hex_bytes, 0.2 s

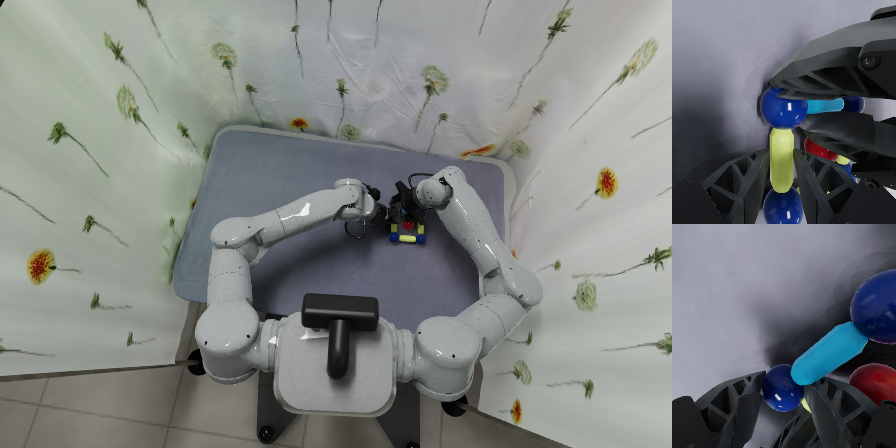R 200 1194 431, -36 93 6, 51 25 -82, 33. L 193 1197 389, 60 80 0, 80 -60 -3, 18. Camera 1216, 1 95 31, 100 -1 0

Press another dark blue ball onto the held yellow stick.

8008008007FF80380CAC2800800800800800800F46
